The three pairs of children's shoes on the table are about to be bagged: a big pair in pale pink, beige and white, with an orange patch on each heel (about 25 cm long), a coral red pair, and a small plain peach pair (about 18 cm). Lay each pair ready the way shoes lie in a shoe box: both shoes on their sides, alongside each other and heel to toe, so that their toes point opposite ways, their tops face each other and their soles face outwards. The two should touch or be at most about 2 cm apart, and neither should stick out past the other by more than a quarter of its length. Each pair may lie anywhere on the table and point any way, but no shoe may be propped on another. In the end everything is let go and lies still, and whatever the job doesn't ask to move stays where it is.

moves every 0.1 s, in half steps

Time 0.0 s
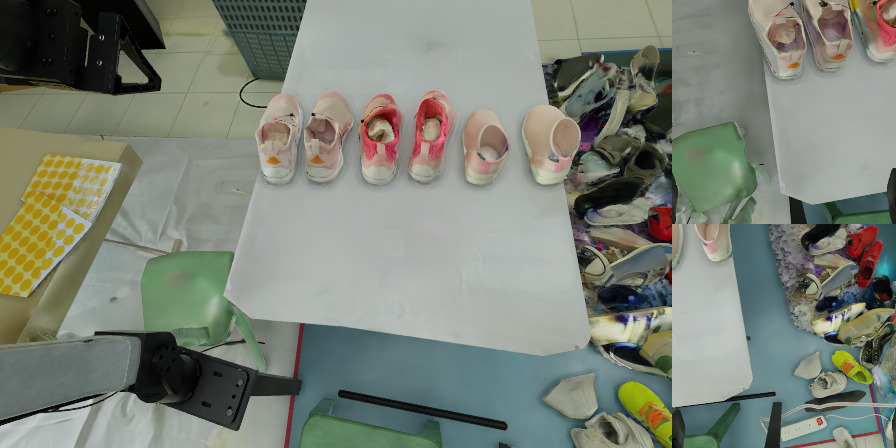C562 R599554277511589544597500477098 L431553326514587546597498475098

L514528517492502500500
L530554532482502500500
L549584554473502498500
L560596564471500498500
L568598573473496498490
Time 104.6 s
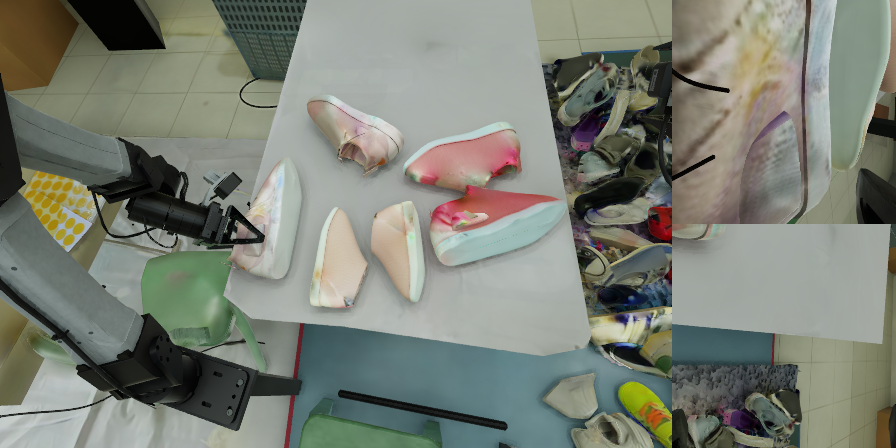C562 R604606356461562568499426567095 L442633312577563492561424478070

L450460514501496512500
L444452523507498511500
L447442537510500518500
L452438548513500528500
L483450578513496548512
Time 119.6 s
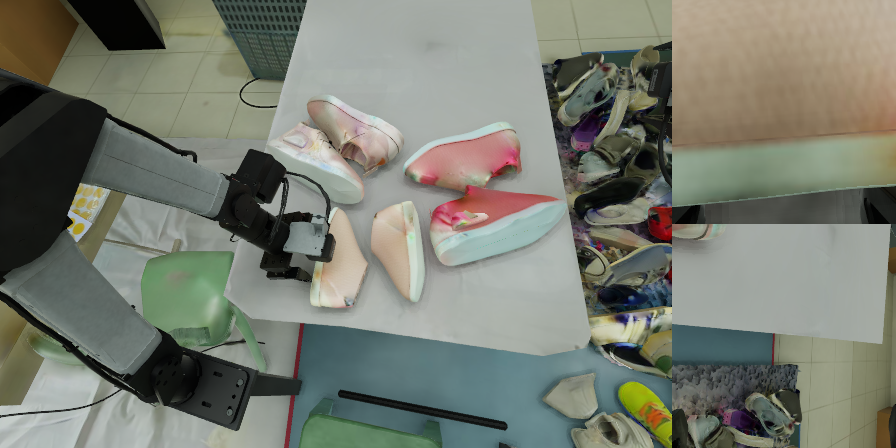C562 R604606356461562568499426567095 L467646305547587488481497402072

L515486503504486501500
L517484502504488499500
L517484504504488499500
L517486504504488499500
L517486504506490499500
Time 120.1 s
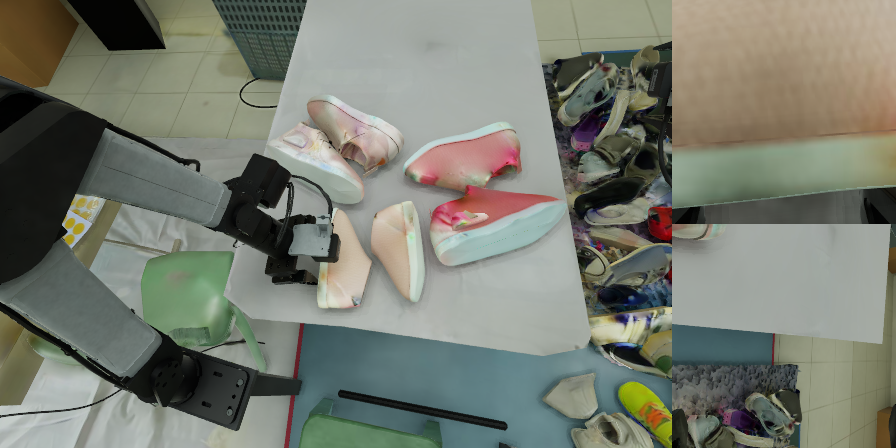C562 R604606356461562568499426567095 L469646304547588492490496401072

L517486504506490499500
L515486505504490499500
L515488505504490499500
L515488505504492499500
L515490505504492499500
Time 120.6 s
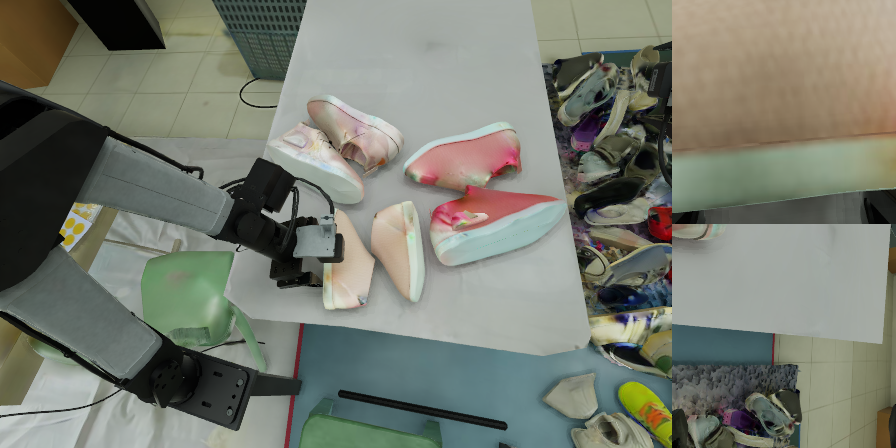C562 R604606356461562568499426567095 L471646303547588495497496400072

L517490504505492497500
L513488505505496497500
L510488506
L510486506
L510486508
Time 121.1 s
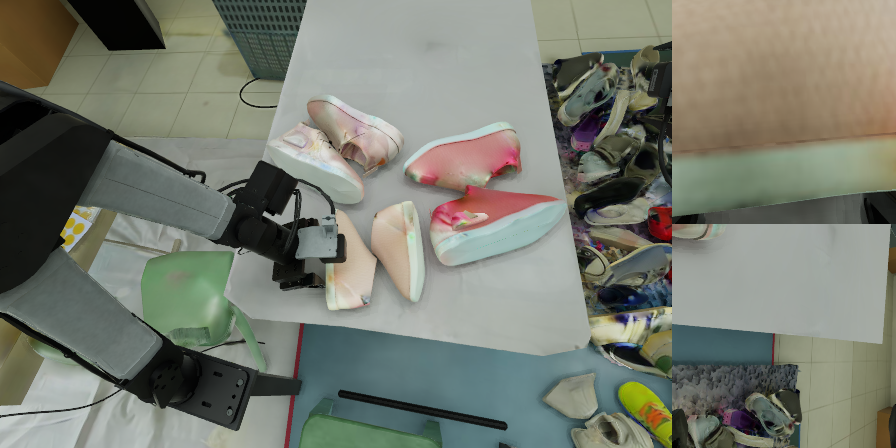C562 R604606356461562568499426567095 L471647302547588496499496400072

L510486508
L510486508
L510486508
L510486508
L510486508
L506490509
L504492507
L503494505
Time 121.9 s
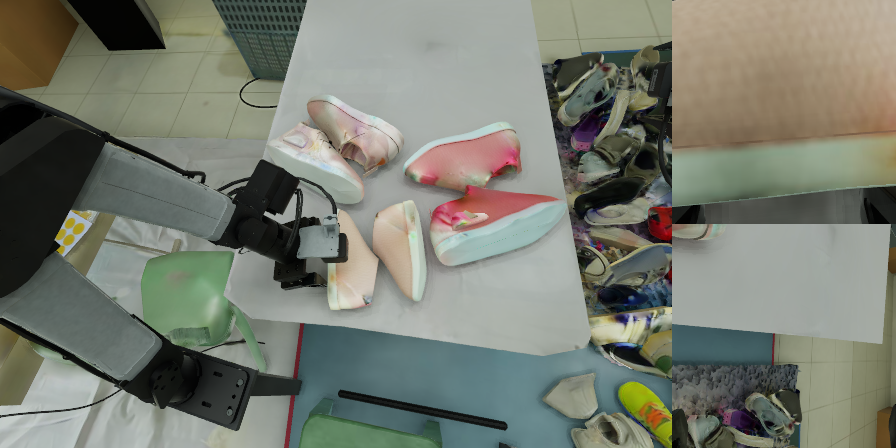C562 R604606356461562568499426567095 L472646303548588497499497400072

L503494505
L503494505
L503494505
L503496505
L501496506
L501498504
L501498504
L501498504
L501498504
L501498504
L501498504
L501498504
L501498504
L483478506
L463460507502498500500
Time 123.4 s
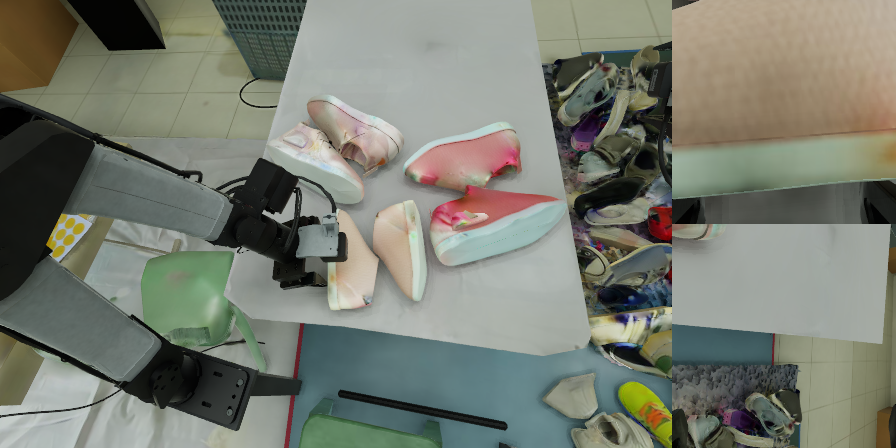C562 R604606356461562568499426567095 L471643303548588497499497400072

L455422517506498499500
L452400525508498498500
L468384546512494497518
L479378570516490496518
L482396566512488497516
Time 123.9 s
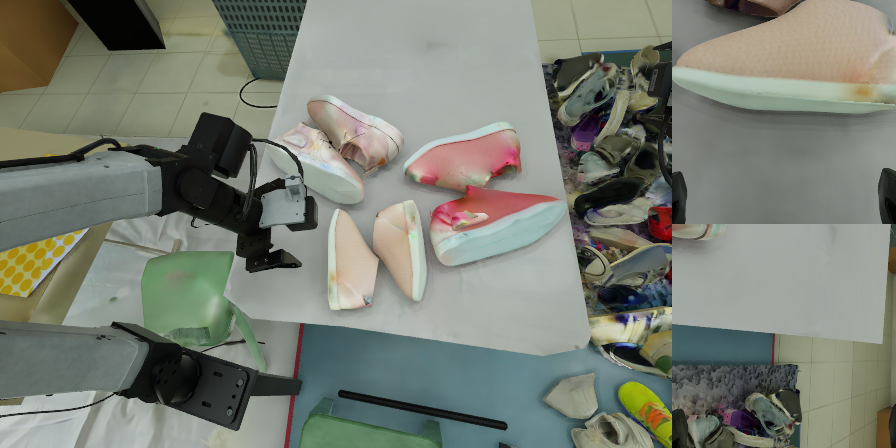C562 R604606356461562568499426567095 L464621309549587503506500400092

L482416555508488498508
L484440539504490499500
L486454530502492501500
L490472519502494501500
L491486514
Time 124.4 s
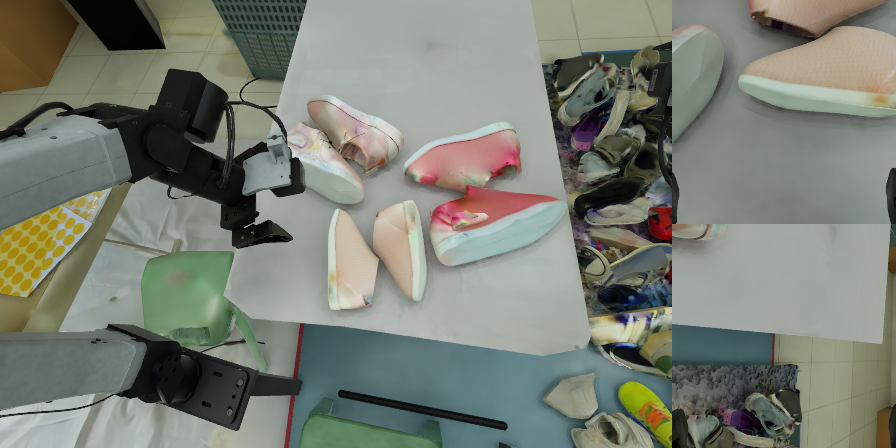C562 R604606356461562568499426567095 L463610314550586508510503401097

L492496510
L492498508
L492498508
L492498508
L492498508
L492498508
L494500508
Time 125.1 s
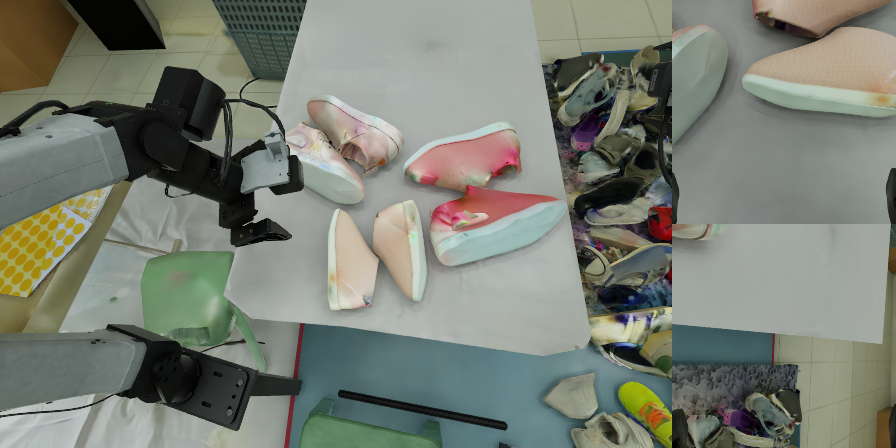C562 R604606356461562568499426567095 L462610315550586509511504401097

L495502505
L495504503
L495504503
L497504503
L497506503
L496506501
L496506501
L496506501
L496506501
L496506501
L496506501
L498506500
L498506500
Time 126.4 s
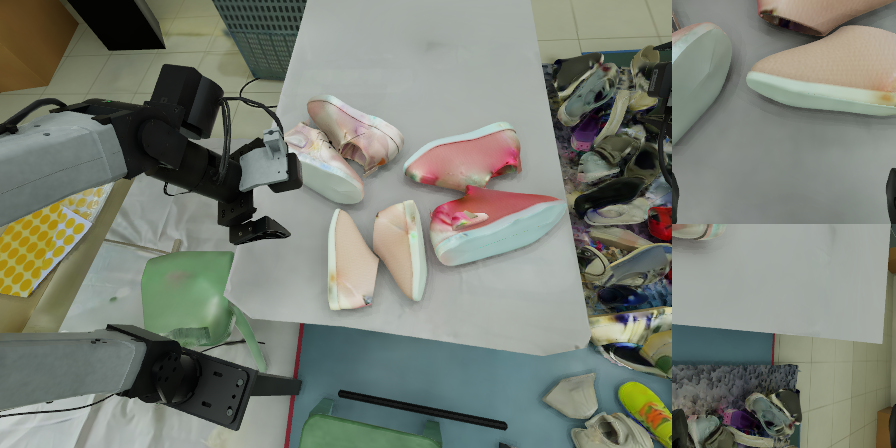C562 R604606356461562568499426567095 L462609315549586509512504401097

L498504500
hold
hold
hold
L500504500
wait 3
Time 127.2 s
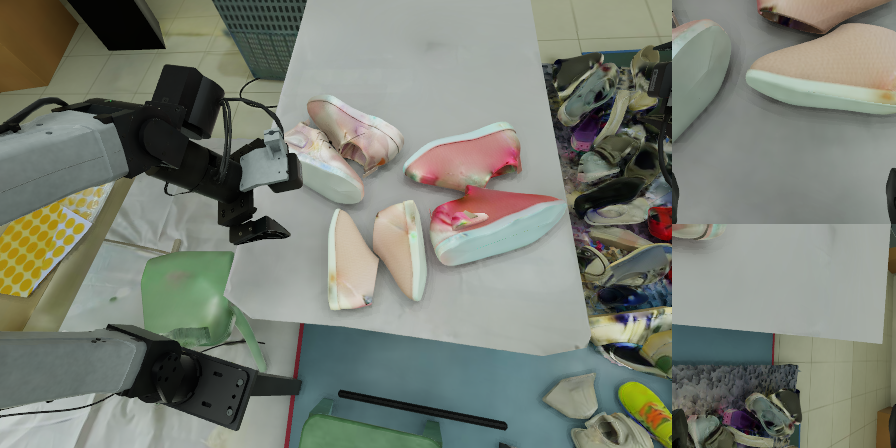C562 R604606356461562568499426567095 L462610315549587509512503401097

hold
hold
hold
hold
hold
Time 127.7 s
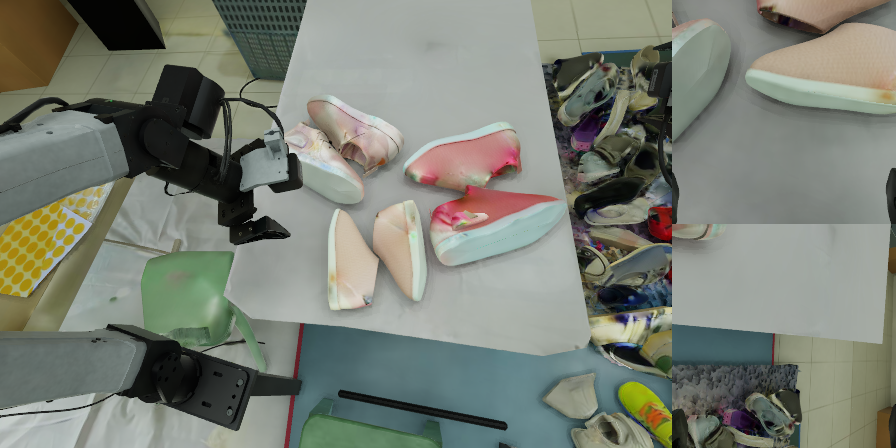C562 R604606356461562568499426567095 L462610315549587509512503401097

hold
hold
hold
hold
hold
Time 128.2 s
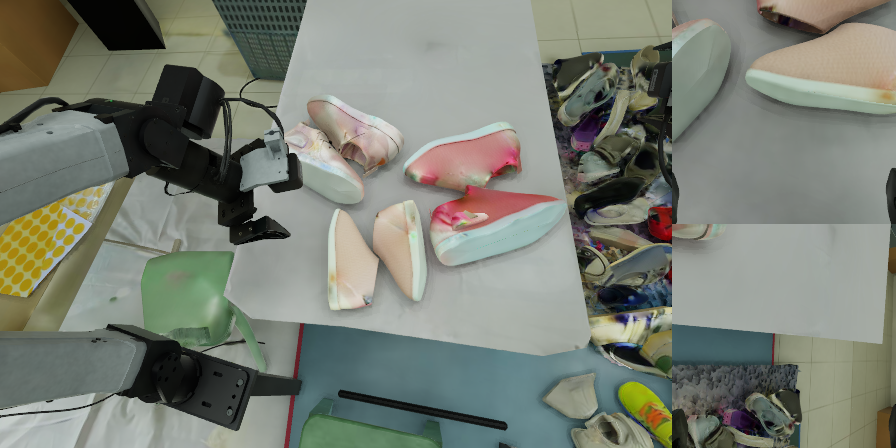C562 R604606356461562568499426567095 L462610315549587509512503401097

done
